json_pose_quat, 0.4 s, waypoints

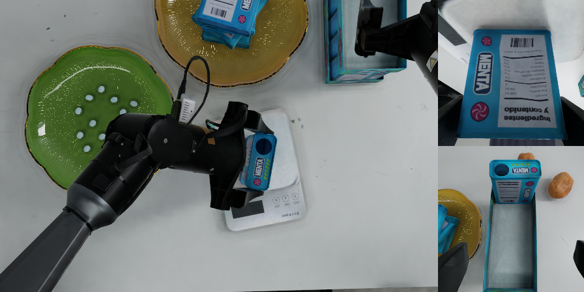R 445 -245 251, 64 -1 -77, 2 -100 3, 99. L 266 -70 111, -15 -62 -77, 98 -21 -3, 80. Camera 288 -29 805, 0 2 -100, -4 -100 -2
{"right": {"position": [0.445, -0.245, 0.251], "rotation": [0.009, 0.940, 0.016, 0.340], "gripper": 0.099}, "left": {"position": [0.266, -0.070, 0.111], "rotation": [0.202, 0.730, 0.594, -0.270], "gripper": 0.080}}

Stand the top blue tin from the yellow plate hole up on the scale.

{"right": {"position": [0.445, -0.245, 0.250], "gripper": 0.100}, "left": {"position": [0.269, -0.071, 0.098], "rotation": [0.205, 0.729, 0.597, -0.264], "gripper": 0.074}}
